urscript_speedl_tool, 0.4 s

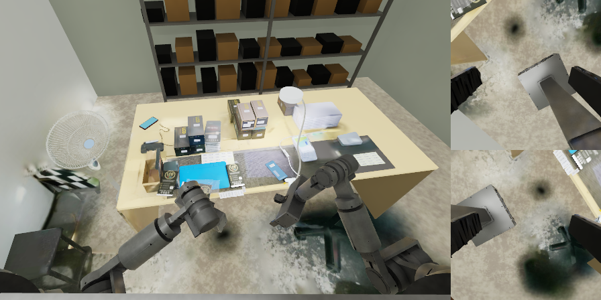R 204 760 374, -22 97 13, 50 0 87, 96. L -66 775 343, 9 99 15, 87 0 -50, 96. Base. Camera 1167, 0 74 68, 100 0 0

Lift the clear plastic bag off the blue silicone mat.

speedl(in_tool([0.000, 0.000, 0.000, 0.00, 0.00, 0.00]), a=5) # right
rq_move(2) # right
speedl(in_tool([0.000, 0.000, 0.000, 0.00, 0.00, 0.00]), a=5) # left
rq_move(0) # left
set_base([0.040, 0.031, -0.017])
